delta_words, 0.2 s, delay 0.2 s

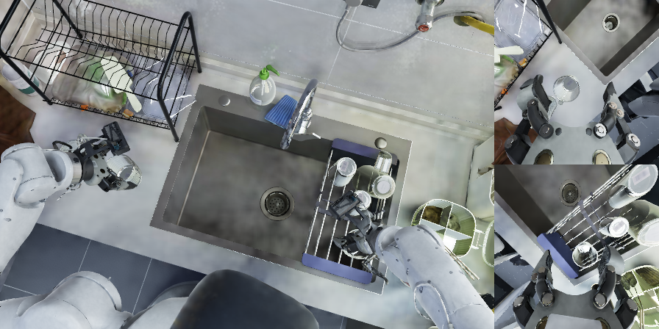R 257 1076 129, -29 91 29, 80 6 60, 90. L -298 999 274, 51 81 29, 48 1 -88, 101. Camera 1173, 0 96 27, 100 0 0

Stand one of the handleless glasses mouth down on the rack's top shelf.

R right 39 down 50 near 22 tipnear 5 ccw 7 tipright 9 open 1 L right 0 open 1
